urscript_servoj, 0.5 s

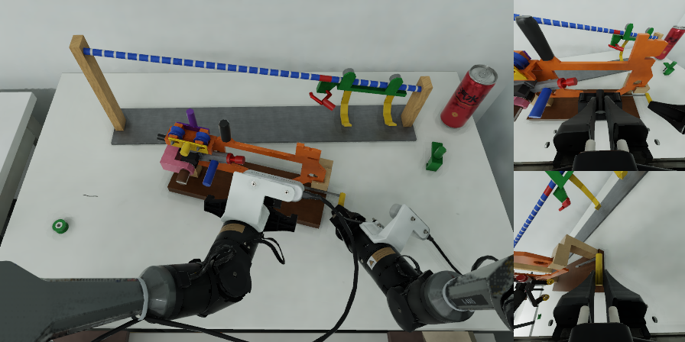R joints 37 98 -10 19 -54 52, 280 -151 51, 81 29 -50, -19 -69 -70, 10. L joints -68 98 -47 -84 -43 48, 292 -2 132, 84 -23 -49, -26 -97 0, 13. Camera -4 -7 705, 50 2 -87, 1 -100 -1
servoj([0.6505, 1.7139, -0.1715, 0.3344, -0.9428, 0.9027]) # right
rq_move(225) # right
servoj([-1.1821, 1.7029, -0.8199, -1.4621, -0.7418, 0.8388]) # left
rq_move(218) # left

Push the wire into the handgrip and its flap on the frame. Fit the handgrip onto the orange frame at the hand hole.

servoj([0.6422, 1.7191, -0.1661, 0.3156, -0.9718, 0.9127]) # right
rq_move(255) # right
servoj([-1.1821, 1.7029, -0.8185, -1.4621, -0.7418, 0.8454]) # left
rq_move(254) # left
